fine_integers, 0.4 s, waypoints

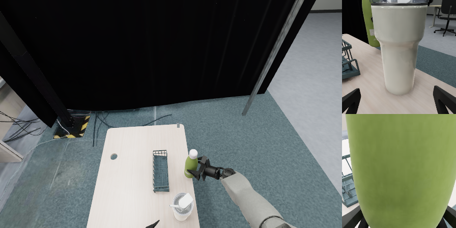R 575 -62 149, 44 84 -32, 88 -47 -1, 71. L 275 89 109, 73 -67 -11, -67 -74 0, 88. Base. Camera 158 59 1069, 66 0 -75, 0 -100 0
57537,-6173,14873,-18526,-10971,-13149,7064,27475,8858,10852,18963,-7338,17040,8809,0,0,0

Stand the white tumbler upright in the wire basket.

57538,-6172,14873,-18526,-10972,-13149,2936,28441,8082,10872,18893,-7375,17120,8950,0,0,0
